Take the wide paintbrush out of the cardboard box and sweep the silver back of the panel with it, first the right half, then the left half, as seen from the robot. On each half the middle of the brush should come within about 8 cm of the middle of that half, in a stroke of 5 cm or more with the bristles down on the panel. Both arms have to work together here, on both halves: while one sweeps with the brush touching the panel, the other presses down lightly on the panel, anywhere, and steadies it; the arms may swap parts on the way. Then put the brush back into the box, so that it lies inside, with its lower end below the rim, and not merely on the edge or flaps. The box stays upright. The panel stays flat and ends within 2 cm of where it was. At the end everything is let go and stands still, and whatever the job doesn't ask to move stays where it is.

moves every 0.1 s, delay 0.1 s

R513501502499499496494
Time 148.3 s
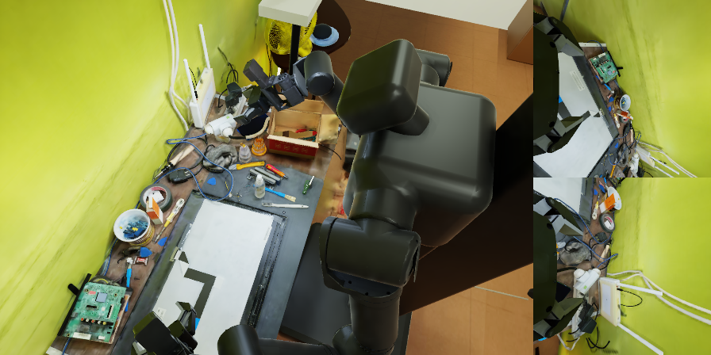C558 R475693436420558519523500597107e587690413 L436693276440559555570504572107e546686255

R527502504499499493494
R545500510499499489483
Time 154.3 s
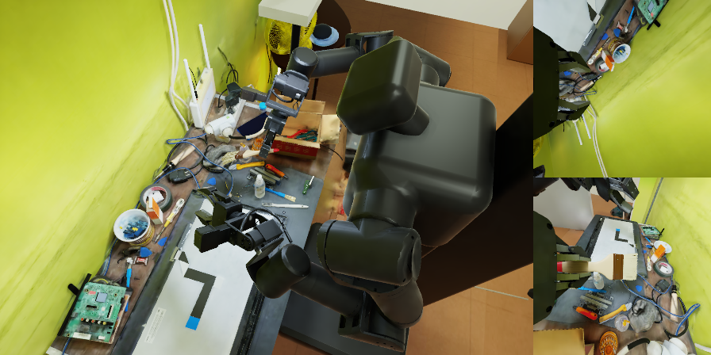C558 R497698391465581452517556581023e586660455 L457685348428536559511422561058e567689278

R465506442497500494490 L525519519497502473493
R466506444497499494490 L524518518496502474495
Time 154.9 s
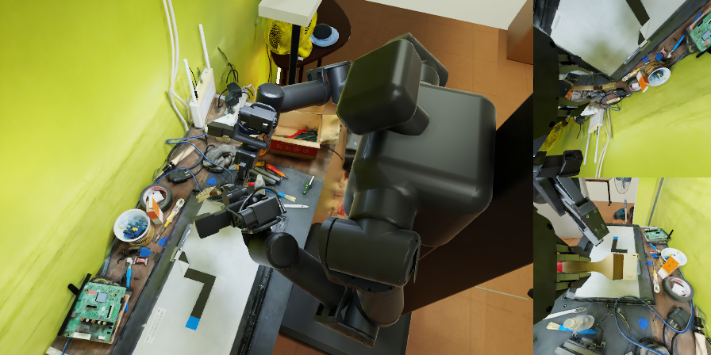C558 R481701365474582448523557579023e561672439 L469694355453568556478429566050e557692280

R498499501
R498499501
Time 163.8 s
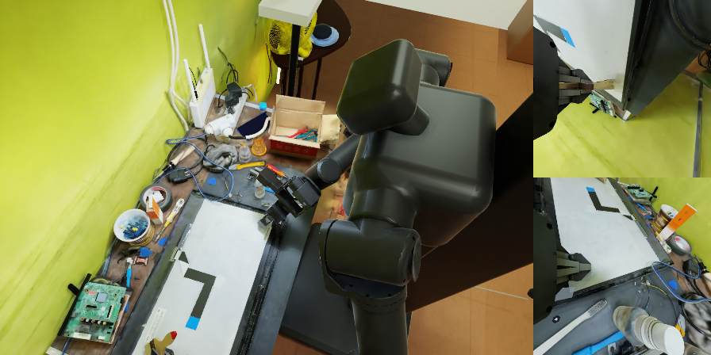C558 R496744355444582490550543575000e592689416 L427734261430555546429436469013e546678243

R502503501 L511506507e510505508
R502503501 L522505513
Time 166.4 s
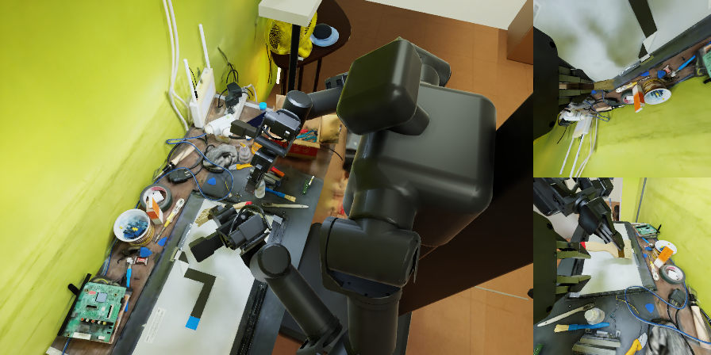C558 R489702367462580453531558575037e577676439 L461712354452568556467427560013e544687259

R487475511497496501506 L501487534496509504490e480507523
R494488504 L500493515498504502490
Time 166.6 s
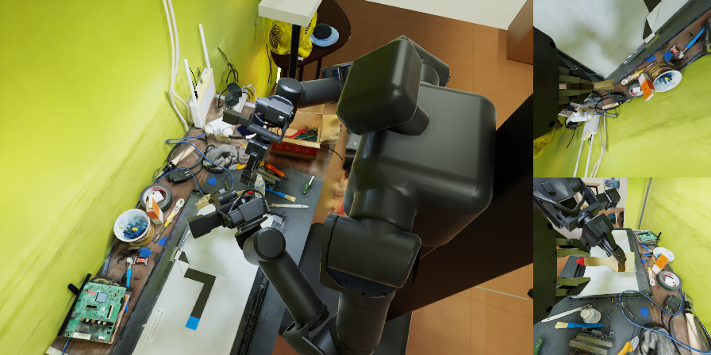C558 R486696370465578449528561574043e573673442 L462710363454569556475429566013e538690265

R497494502 L499495506
R499497500 L500498502
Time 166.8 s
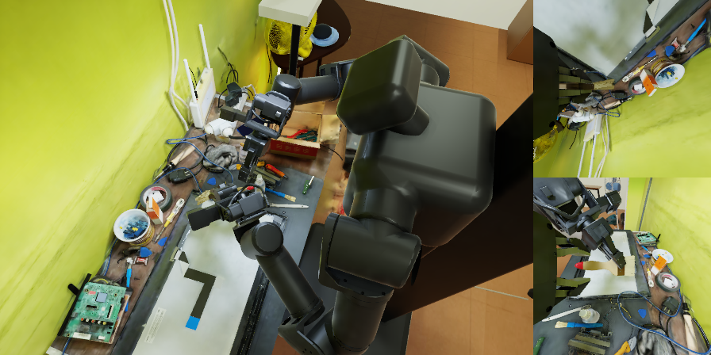C558 R485694371465578448527561574045e572672443 L462709365454569556477430567013e536690267

R499497499 L500498502
R499496499 L500497502
R499496499 L500497502
R500497499 L500497502
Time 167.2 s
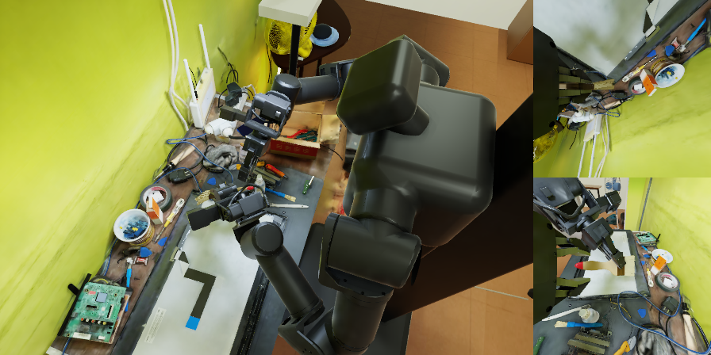C558 R485694371465578448527561574045e572672443 L462709365454569556477430567013e536690267

L500498501
hold
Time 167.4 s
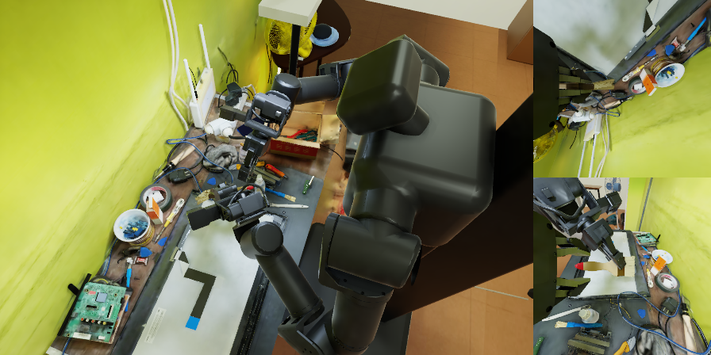C558 R485694371465578448527561574045e571672443 L462709366454569557477429567013e536690267

hold
hold
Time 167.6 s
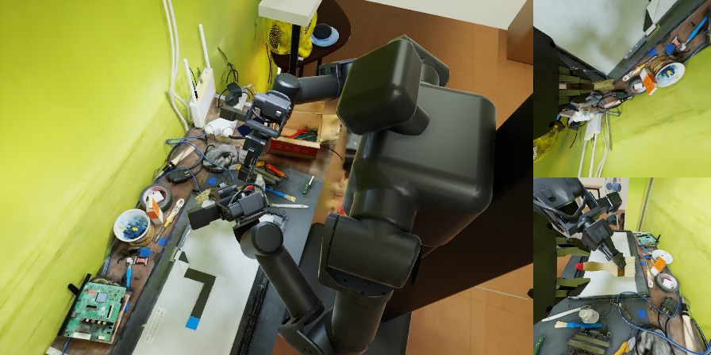C558 R485693371465578448527561574045e571672443 L462708366454568557478429567013e536690267

hold
R497505496
R495511492
R492520486
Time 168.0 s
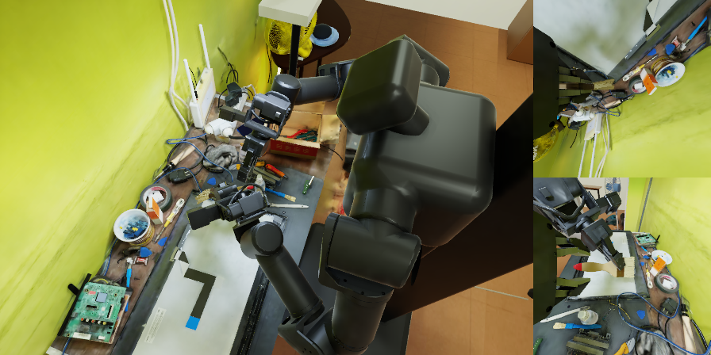C558 R484694370464578448526562574045e571673442 L462708366454568557478429567013e536690267

R491525483500501499500
R493522485
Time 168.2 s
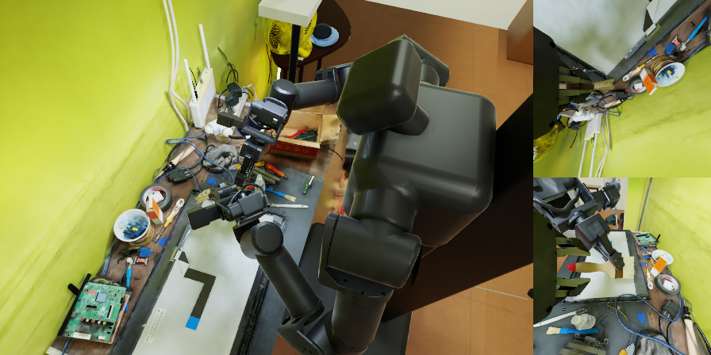C558 R482698367464578449527562574045e569674440 L462708366454568557478429567013e536690267

R496517489
R498510494500500499460
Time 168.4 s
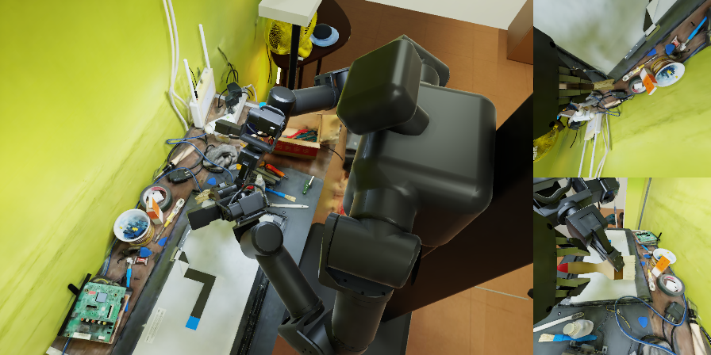C558 R480702364464578449527562574045e568676437 L462708366454568557478429567013e536690267

R501505497500500499460
R501502500500500499468
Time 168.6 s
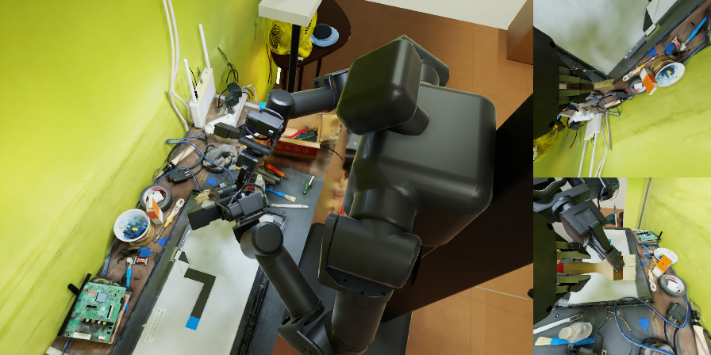C558 R480703363464578448528562574033e568676437 L462708366454568557478429567013e536690267

R501501499500499500479
R501502499500499500479
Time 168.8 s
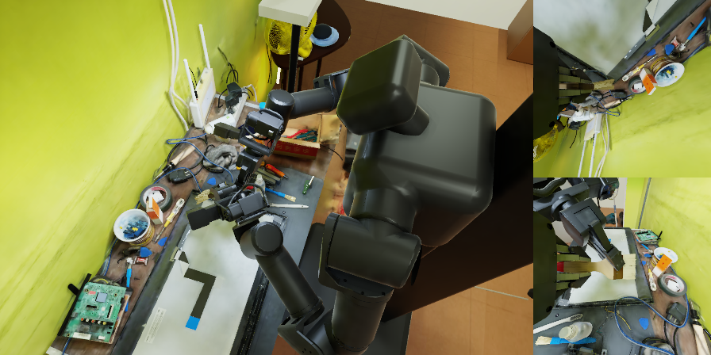C558 R480703364464578449528561574022e568676437 L461708365454568557478429567013e536690267

R501502499500500500479
R501501499
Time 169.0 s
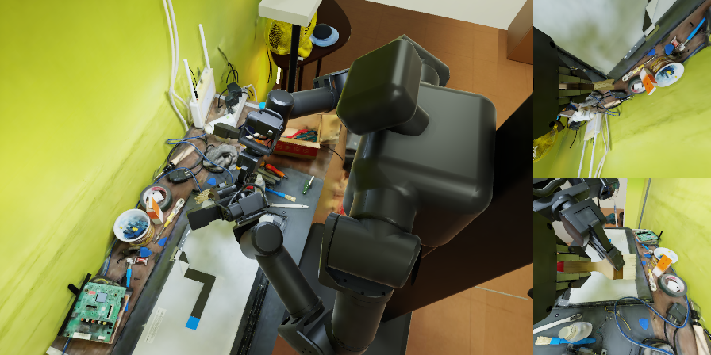C558 R480703364464578449528561574022e568676437 L461708365454568557478429567013e536690267

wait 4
L501500501501500500537
L501500501501500500537
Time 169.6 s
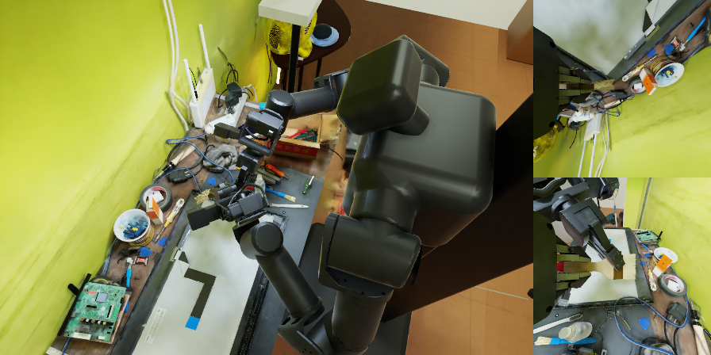C558 R480704363464578449528561574022e568677436 L462708366454568557478429567016e536690267

L500500500500500500530
R499499501 L499501499499499500511
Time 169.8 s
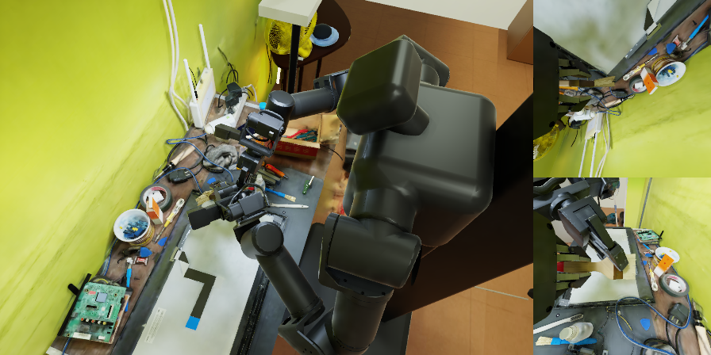C558 R480704363465578449528561574022e568677436 L462708366454568558478429567042e536690267

R499499501
R499499501
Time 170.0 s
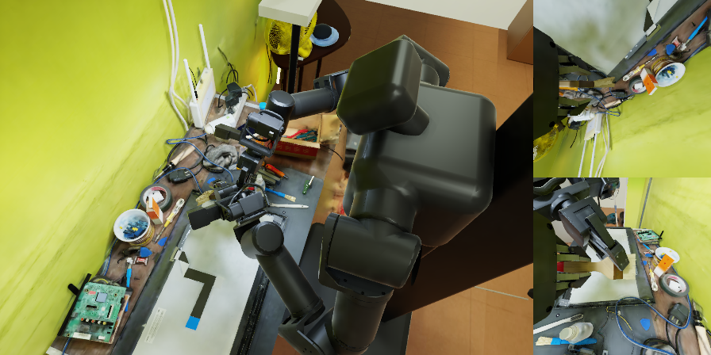C558 R480704363465578449528561574022e568677436 L462708366454568557478429567048e536690267

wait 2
R503502505 L505492493
R506505509 L511484486
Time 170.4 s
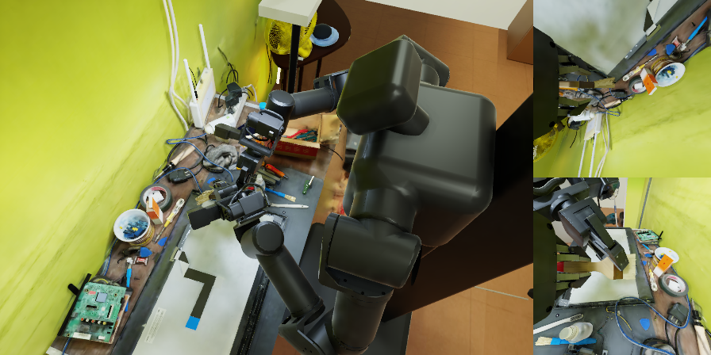C558 R480704363464578449528561574022e568677437 L462708365454568557477429567048e536690266

R515505521500500501490 L518474478
R522503530501499503490 L522469473
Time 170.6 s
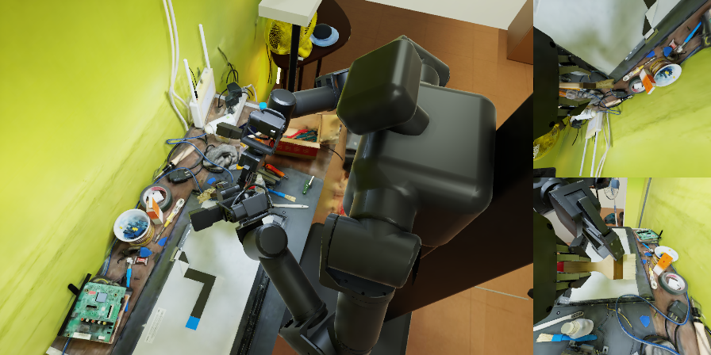C558 R482705366464578448527562574022e571676439 L465704362454568557477429567048e538689264

R527494543503500505490 L517475478
R531486550503500507490 L512484485
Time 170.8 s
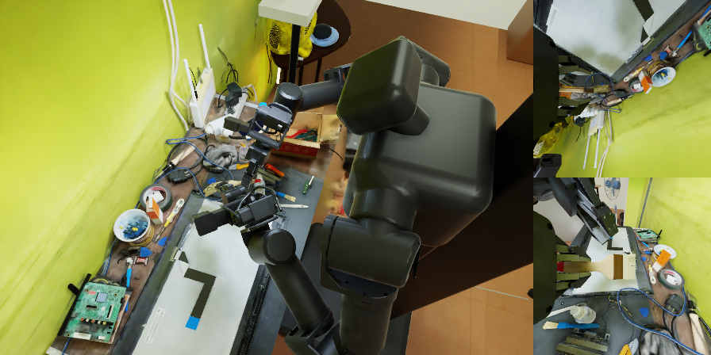C558 R487704373462577449525562574022e578673444 L469698357454568557478429567048e540688259

R532483554503500508490 L506493492
R533484555504500508490 L502498497
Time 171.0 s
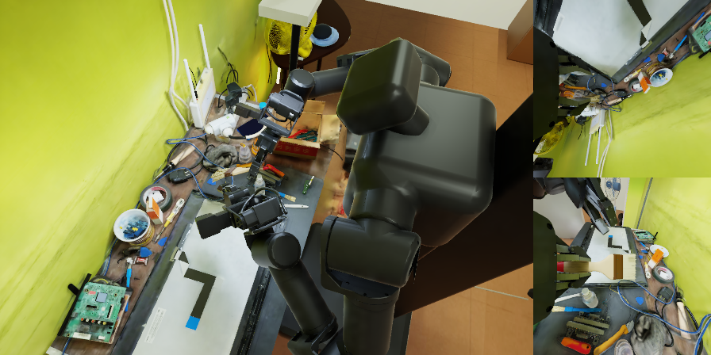C558 R493701383457575450521562575022e588666451 L471695355454568557478429567048e541687257

R535487556506500508490
R537490555507500506490e554425522
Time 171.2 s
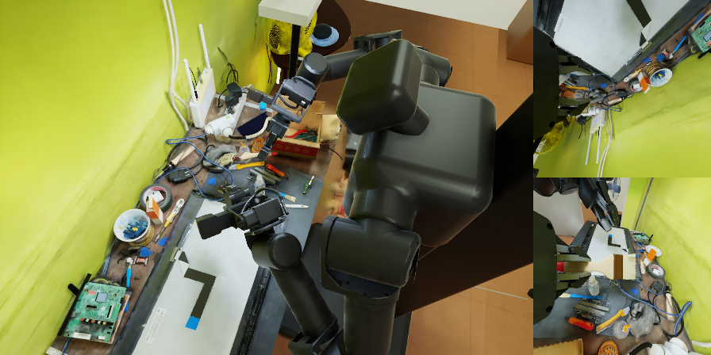C558 R499697394452573452517562577022e599654457 L471695355454568557478429567048e542687257

R534495545507500504490e546448506
R527500531506500501490
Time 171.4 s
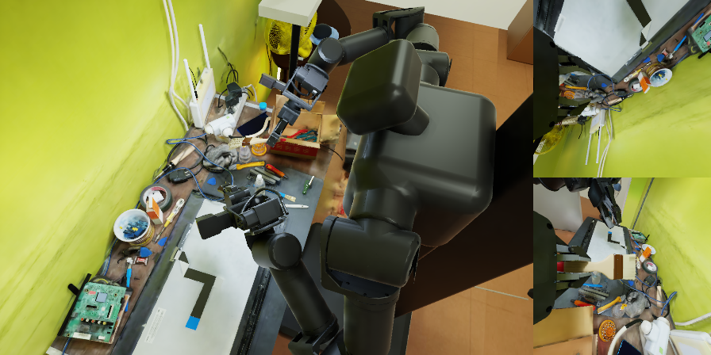C558 R506694404448573455514559580022e610642460 L471695355454568557478429567048e542687257

R532501536507499501490
R537500546510500503490
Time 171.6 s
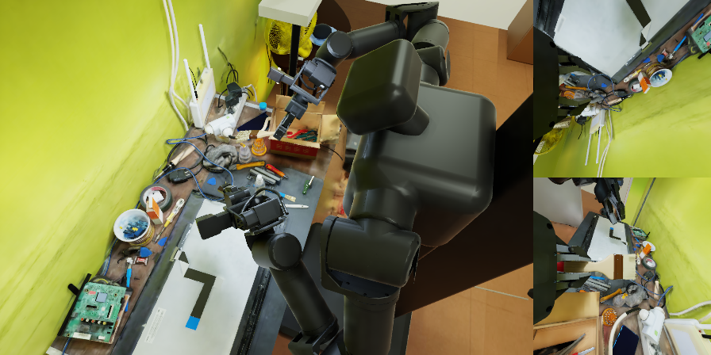C558 R512694410448575458512555583022e617640458 L471695354454568557477429567048e542687257

R540500554511502503490
R539503549514501500490
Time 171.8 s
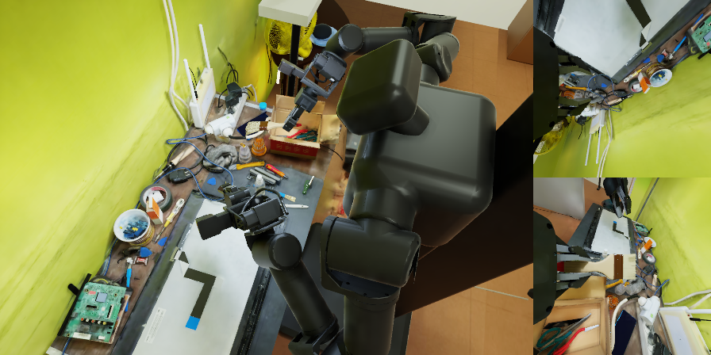C558 R518695418447576462511550586022e624643452 L471695354454568557477429567048e542687257

R536507546517501497490
R533512536519500493490
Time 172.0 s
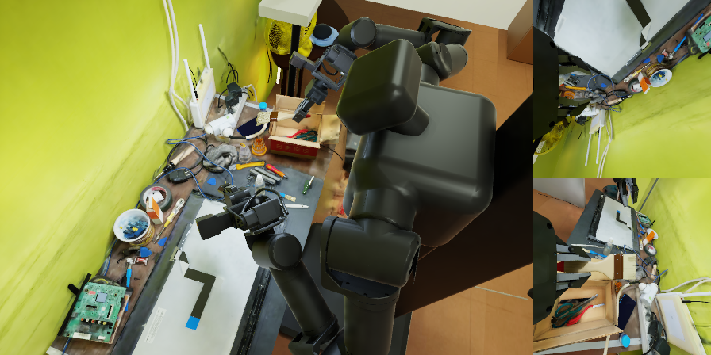C558 R528696430448581473511538592022e632647444 L471695354454568557477429567048e542687257

R530516531520501491490
R522513520515500493490
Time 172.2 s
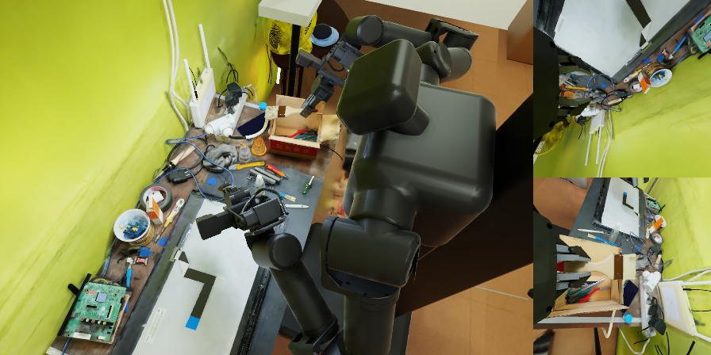C558 R535699438452587485514524596022e635647442 L471695354454568557477429567048e542687257

R514508511509500495490e507483502
R507504505504500498490e505484504
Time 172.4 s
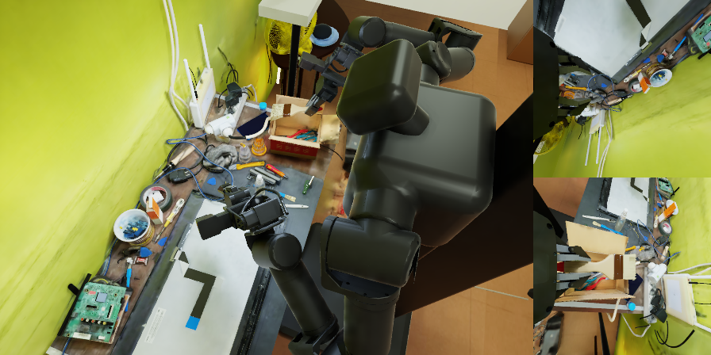C558 R539701441456590494515514598022e637645441 L471695354454568557477429567048e542687257

R504503501
hold
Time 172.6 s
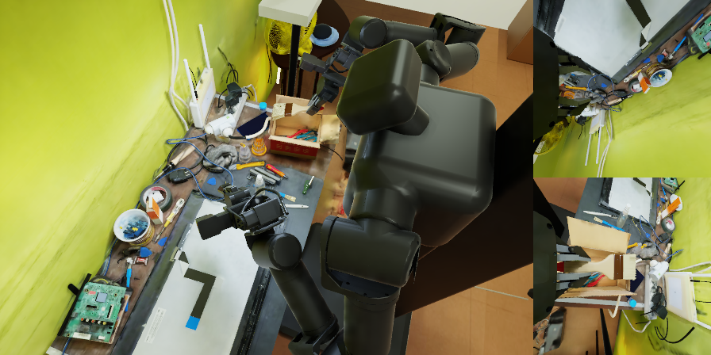C558 R540702442457590496515511598022e638642442 L471695354454568557477429567048e542687257

hold
hold
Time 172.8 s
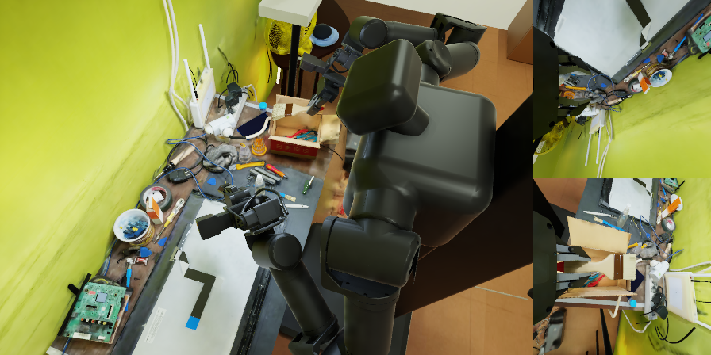C558 R540702442457590496515511598022e637641442 L471695354454568557477429567048e542687257

R501510499500499493490
R501519499500499486490
R501534500500498481490
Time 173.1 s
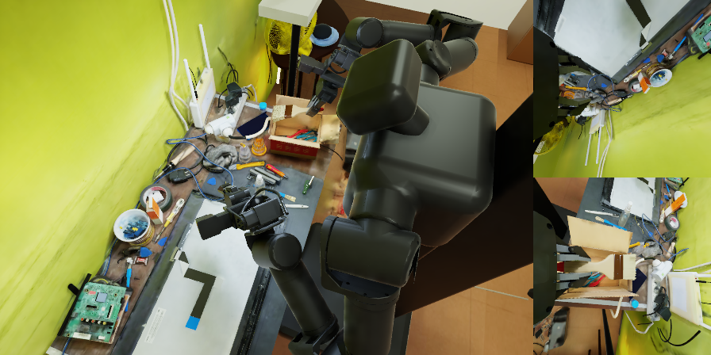C558 R540704442463593496515510598022e634639447 L471695354454568557477429567048e542687257

R502545500501497479490
R502549500500498484490
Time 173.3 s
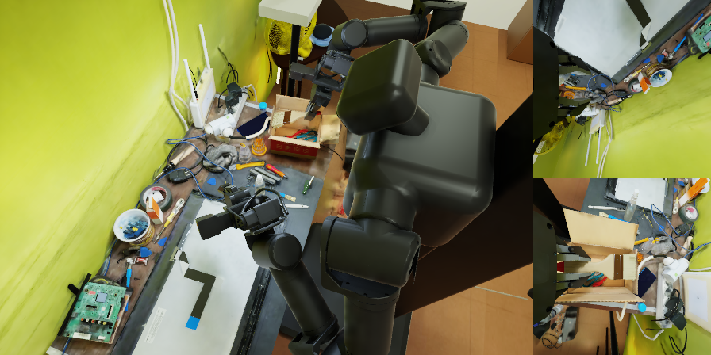C558 R539711442475597496515508598022e624632456 L471695354454568557477429567048e542687257

R501549501500499490490
R504541501500500497490
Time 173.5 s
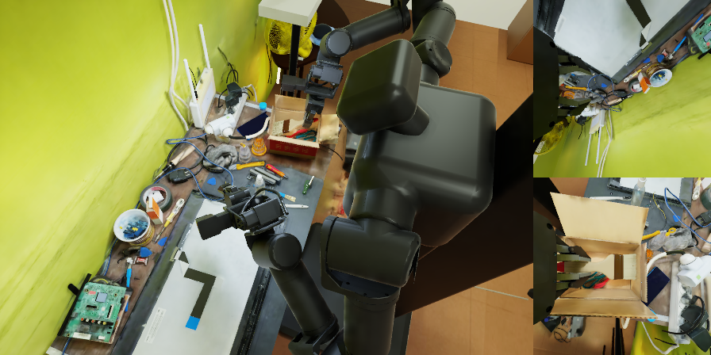C558 R538721442484599495515507599022e613626462 L471695354454568557477429567048e542687257

R506533501501499501490
R506526498500500503490
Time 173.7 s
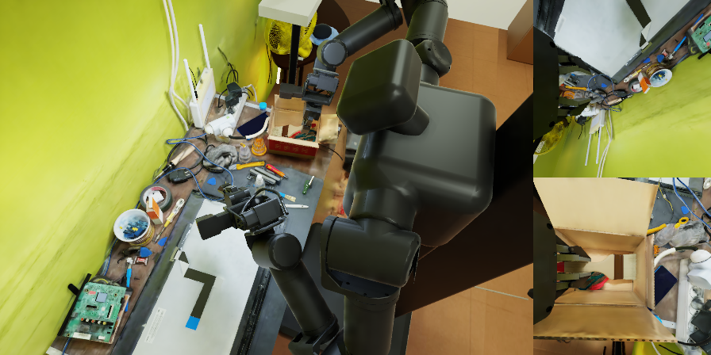C558 R538728442484599496514507599022e608623465 L471695354454568557477429567048e542687257

R506521499500500504490
R506512499500500502521
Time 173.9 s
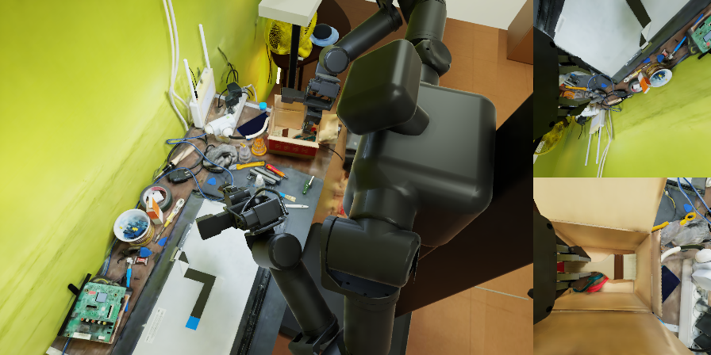C558 R538733442480598496514507599022e607623465 L471695354454568557477429567048e542687257

R504504499500501500521
R500500500500500500518
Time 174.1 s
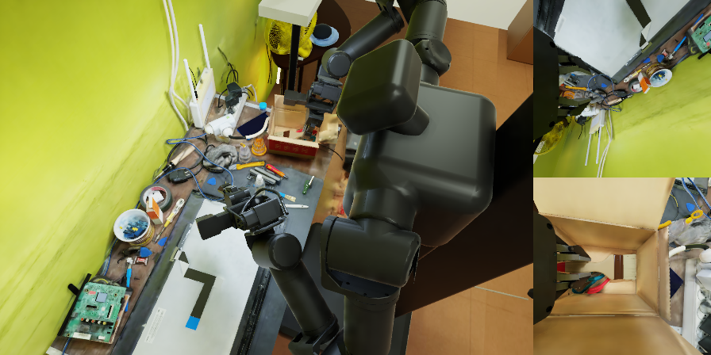C558 R539735442480598496514507599024e608624465 L471695354454568557477429567048e542687257

R501501500500500499505
hold
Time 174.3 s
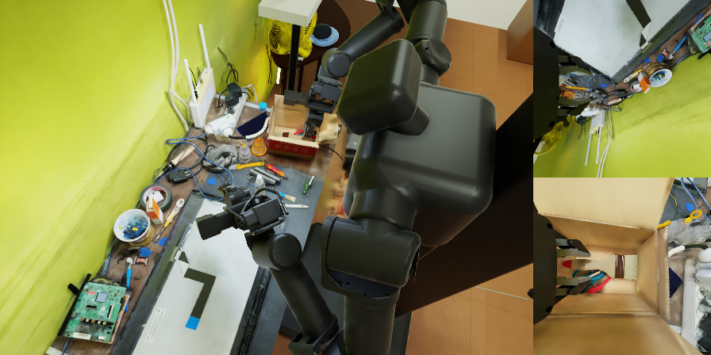C558 R539735442479598496514507599041e608624465 L471695354454568557477429567048e542687257

hold
hold
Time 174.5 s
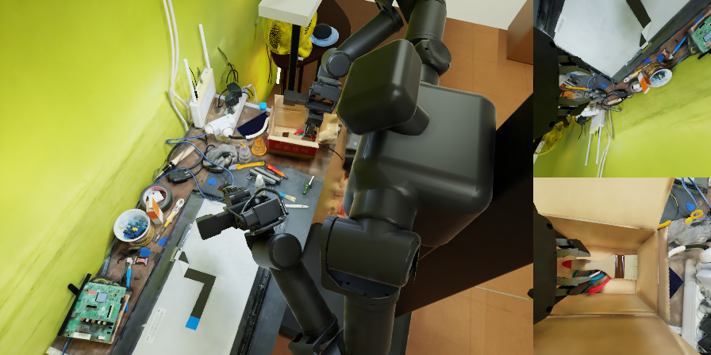C558 R539735442480598496514507599041e607623465 L471695354454568557477429567048e542687257

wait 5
R500486500
R500473500
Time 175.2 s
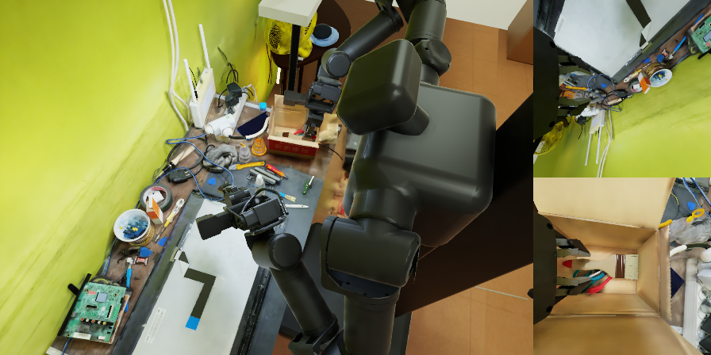C558 R540734442481598496514506599041e609624464 L471695354454568557477429567048e542687257

R491451500501500505500
R488437500502499508500
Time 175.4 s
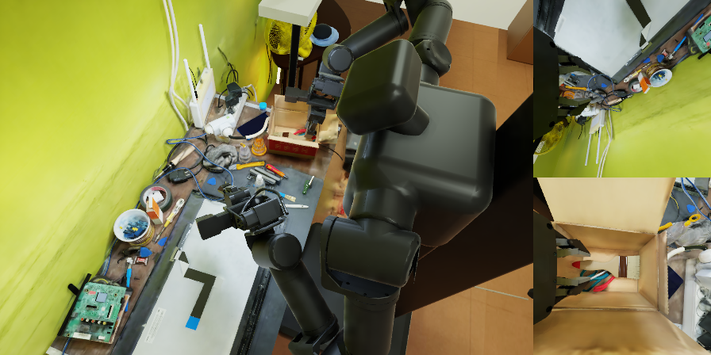C558 R541728442482598496514506599041e615627462 L471695354454568557477429567048e542687257

R482433500504497515500
R479436501507495520500
